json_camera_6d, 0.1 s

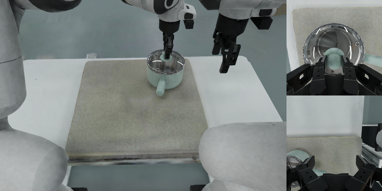R 232 -104 663, -1 70 72, 2 72 -70, 85. L 95 -175 881, 1 68 73, 1 73 -68, 30. Camera 722, -1 -68 -74
{"right": {"position": [0.232, -0.104, 0.663], "rotation": [1.000, -0.009, 0.019, 0.019, 0.717, -0.697], "gripper": 0.085}, "left": {"position": [0.095, -0.175, 0.881], "rotation": [1.000, -0.014, 0.006, 0.015, 0.735, -0.678], "gripper": 0.030}}

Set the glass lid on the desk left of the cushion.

{"right": {"position": [0.232, -0.104, 0.663], "rotation": [1.000, -0.009, 0.019, 0.019, 0.717, -0.697], "gripper": 0.085}, "left": {"position": [0.088, -0.194, 0.857], "rotation": [1.000, -0.014, 0.005, 0.014, 0.730, -0.683], "gripper": 0.000}}
